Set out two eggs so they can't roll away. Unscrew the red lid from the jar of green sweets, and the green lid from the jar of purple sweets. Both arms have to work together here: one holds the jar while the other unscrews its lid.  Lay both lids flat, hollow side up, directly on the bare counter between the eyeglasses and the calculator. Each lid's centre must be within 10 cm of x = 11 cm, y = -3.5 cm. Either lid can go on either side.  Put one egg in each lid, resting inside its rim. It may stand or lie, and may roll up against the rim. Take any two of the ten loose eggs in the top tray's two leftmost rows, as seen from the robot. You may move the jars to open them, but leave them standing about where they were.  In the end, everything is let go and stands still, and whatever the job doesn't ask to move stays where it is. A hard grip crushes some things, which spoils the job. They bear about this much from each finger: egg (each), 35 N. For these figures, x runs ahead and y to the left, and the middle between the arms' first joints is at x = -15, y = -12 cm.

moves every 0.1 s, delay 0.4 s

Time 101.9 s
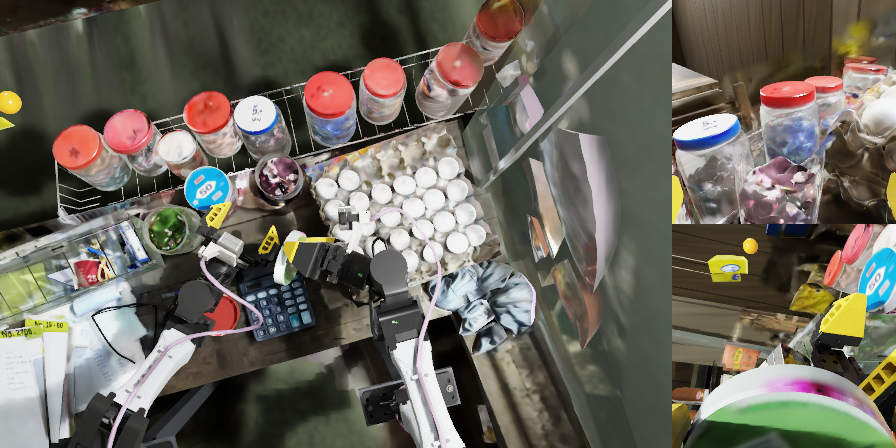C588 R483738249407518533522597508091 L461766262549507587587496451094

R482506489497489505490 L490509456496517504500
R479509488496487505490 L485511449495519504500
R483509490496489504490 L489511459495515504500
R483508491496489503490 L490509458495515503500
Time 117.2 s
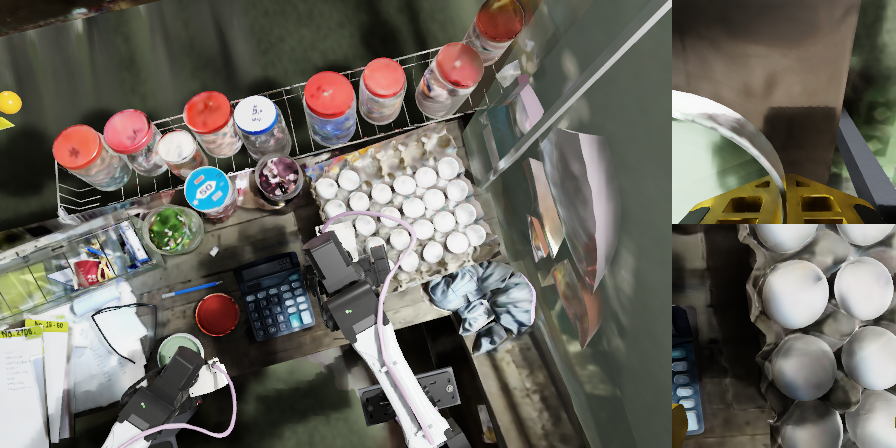C588 R508762241503597525595490528094 L425798178502600500535500406001

R505503495496497493500 L499513498498502502500
R505503495496497492500 L498514498498502502500
R504503494496497493500 L498513497497502503500
R503501494497498495500 L498509497498502502500
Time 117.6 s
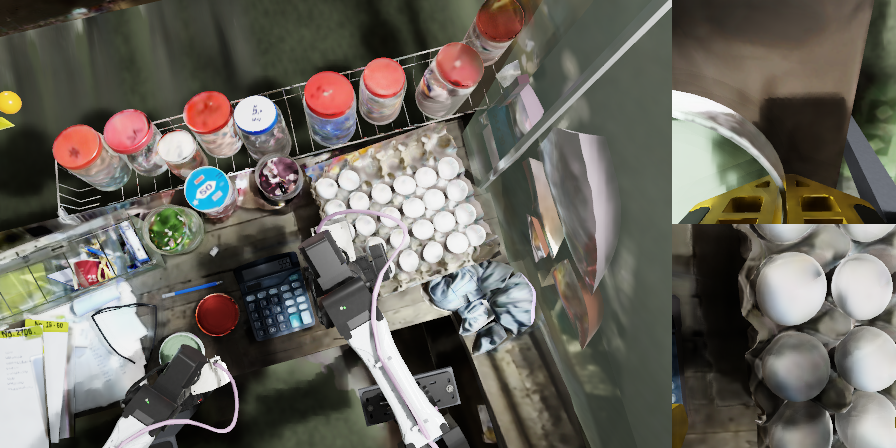C588 R509763241507597524594485532094 L425801179502600501535500406001

R503500494497499496500 L498507498498502502500
R503500494497499496500 L498505497498502502500
R503500494497499496500 L498505497497502502500
R502501495498500497500 L498505496497502502500
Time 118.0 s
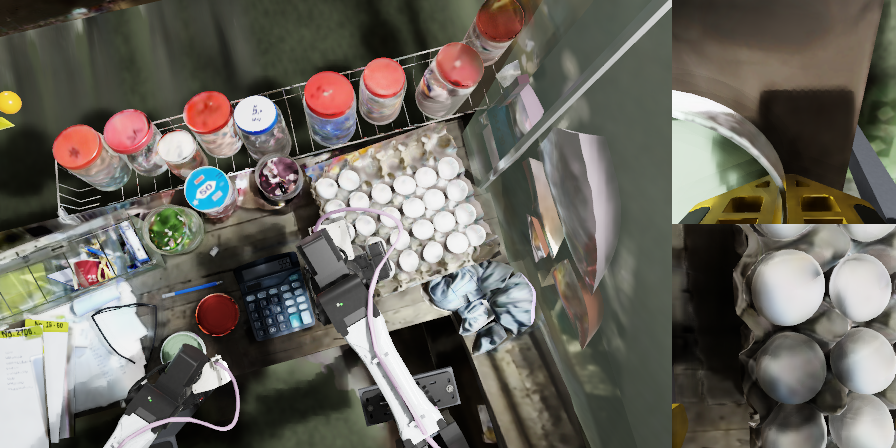C588 R509764242511597523592482534094 L425803179502600501535500406001

R502501497 L498504496498501502500
R502501498 L498502497
L499501498
L499501498
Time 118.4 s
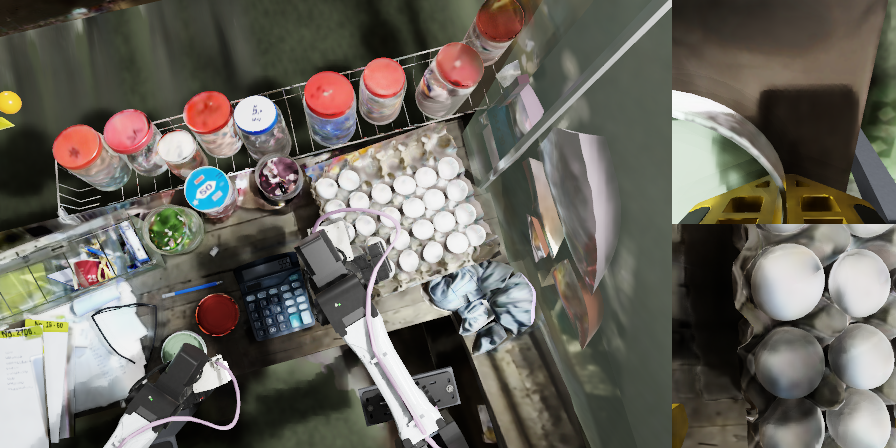C588 R510764241513597522591480535094 L425804179501600501534500406001

L499501498
L499501498
hold
hold
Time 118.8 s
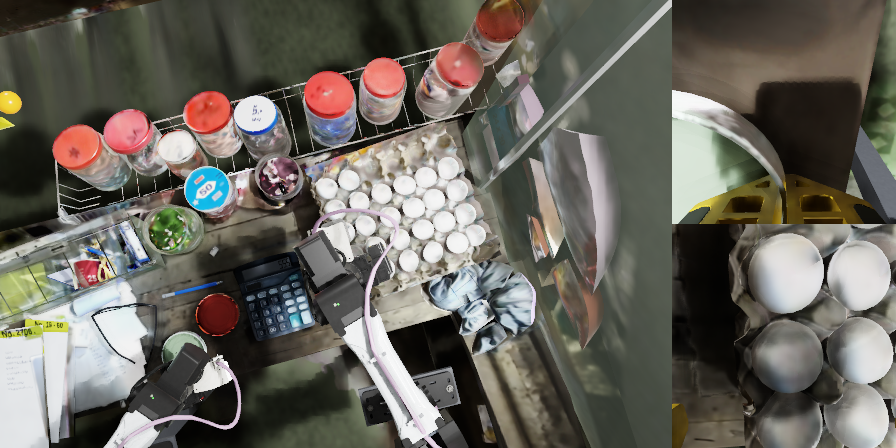C588 R510764240514597521591479536094 L425805178501600500534500406001

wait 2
R500501500500500500460 L499492500499500500530
R500503501500500500460 L499484500499500500530
R500505502500500500476 L492471501500498499520
R500508502 L487459505502497497500
R500508502 L486459506503496496500
R501511502 L479463504502494494500
R501512503 L473468500500493493500
